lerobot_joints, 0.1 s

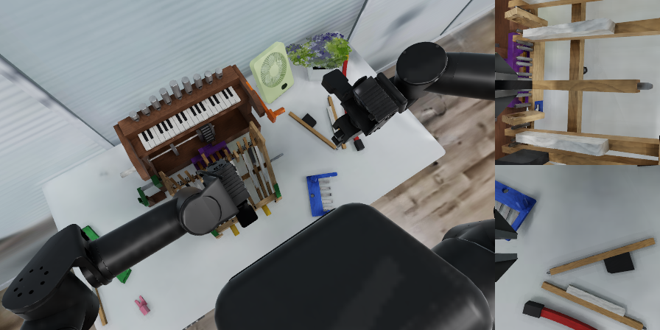R joints -92 -86 112 -119 -144 50 -58, 281 -349 153, 0 0 -100, -1 -100 0, 15. L joints -64 25 -100 -108 -61 6 -80, 400 -5 106, 49 2 -87, -4 100 0, 9. Camera 163 28 848, 26 -16 -95, -52 -85 0
{"right_j1.pos": -91.5, "right_j2.pos": -86.4, "right_j3.pos": 112.2, "right_j4.pos": -119.0, "right_j5.pos": -143.9, "right_j6.pos": 50.3, "right_j7.pos": -58.4, "right_grip.pos": 14, "left_j1.pos": -63.5, "left_j2.pos": 25.1, "left_j3.pos": -99.7, "left_j4.pos": -108.3, "left_j5.pos": -60.7, "left_j6.pos": 5.7, "left_j7.pos": -80.0, "left_grip.pos": 9}

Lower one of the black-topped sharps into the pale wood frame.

{"right_j1.pos": -91.5, "right_j2.pos": -86.4, "right_j3.pos": 112.2, "right_j4.pos": -119.0, "right_j5.pos": -143.9, "right_j6.pos": 50.3, "right_j7.pos": -58.4, "right_grip.pos": 14, "left_j1.pos": -62.5, "left_j2.pos": 24.7, "left_j3.pos": -100.5, "left_j4.pos": -106.7, "left_j5.pos": -61.6, "left_j6.pos": 5.9, "left_j7.pos": -78.7, "left_grip.pos": 0}
